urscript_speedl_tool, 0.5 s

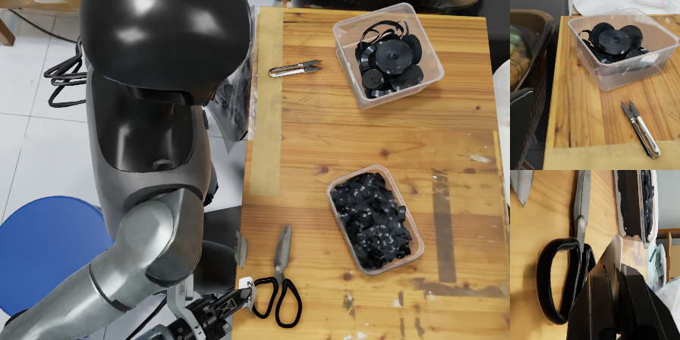R -16 795 35, 76 37 53, 44 -90 -2, 4. L -20 671 527, 96 24 -14, -14 -1 -99, 82. Camera 853, 0 96 29, 100 0 0

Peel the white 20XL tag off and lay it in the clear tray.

speedl(in_tool([0.029, 0.087, 0.111, 0.22, 0.02, -0.32]), a=5) # right
rq_move(255) # right
speedl(in_tool([0.000, 0.000, 0.000, 0.00, 0.00, 0.00]), a=5) # left
rq_move(0) # left
